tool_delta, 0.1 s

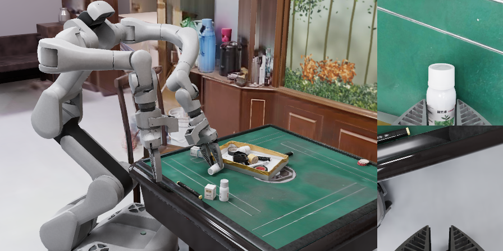R -107 697 1396, 11 99 -8, 31 -11 -94, 22. L 119 818 1744, 38 92 -7, -75 36 56, 32. Camera 847, 0 34 94, 100 0 0

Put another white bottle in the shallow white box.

R500500500500500500501 L494486464500500500468
